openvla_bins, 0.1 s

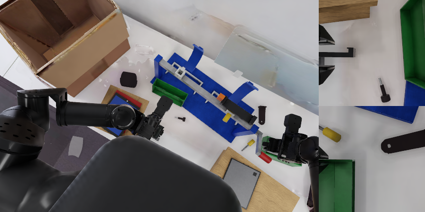R 469 183 896, 0 19 98, 94 33 -7, 3. L -22 92 891, 8 8 99, 85 51 -11, 33. Camera 966, 0 -20 -98

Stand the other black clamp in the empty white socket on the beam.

128 128 128 128 128 128 0 128 129 135 128 128 128 81
